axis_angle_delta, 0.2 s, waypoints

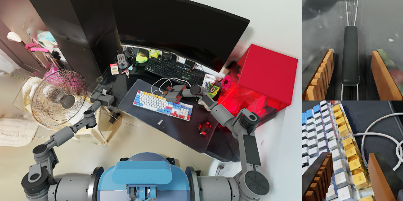R 591 -116 94, 31 73 -61, 80 -55 -24, 25. L 643 286 19, 81 -22 -55, -26 -97 1, 28. Camera 11 -19 1143, 45 -1 -89, 0 -100 1

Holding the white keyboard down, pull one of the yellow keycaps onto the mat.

right position: 0.0 0.0 -0.4; rotation: 0.09 0.93 -0.35 0.1; gripper: 2.5
left position: -0.1 0.0 1.4; rotation: 0.28 -0.01 -0.96 0.1; gripper: 2.7
